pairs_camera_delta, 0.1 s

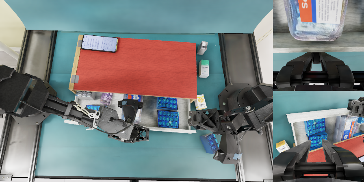R 203 110 617, -42 22 88, -90 -19 -39, 21. L -30 179 730, 2 27 96, 100 7 -4, 12. Camera 806, 1 -28 -96

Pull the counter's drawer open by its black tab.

R: grip=-1 | L: position x=-6 y=+37 z=-2 rotation rx=+0.0 ry=-1.2 rz=+0.4 grip=-12
